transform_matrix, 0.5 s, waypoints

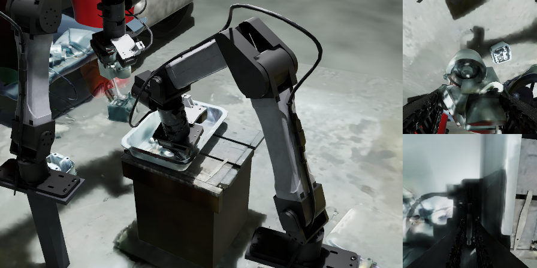R 185 18 20, 30 -4 -95, -7 -100 2, 18. L 374 299 125, 12 14 -98, -86 51 -3, 66. Camera -677 -364 751, 76 30 -58, 36 -93 0
right matrix: 0.952 -0.073 0.297 0.185 -0.065 -0.997 -0.037 0.018 0.298 0.016 -0.954 0.020; gripper: 0.018
left matrix: -0.497 -0.859 0.123 0.374 -0.848 0.511 0.144 0.299 -0.186 -0.033 -0.982 0.125; gripper: 0.066

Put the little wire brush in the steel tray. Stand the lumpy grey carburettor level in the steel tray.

right matrix: 0.932 -0.067 0.357 0.187 -0.113 -0.988 0.109 0.022 0.345 -0.142 -0.928 0.080
left matrix: -0.498 -0.859 0.123 0.374 -0.847 0.512 0.143 0.299 -0.185 -0.033 -0.982 0.125; gripper: 0.026
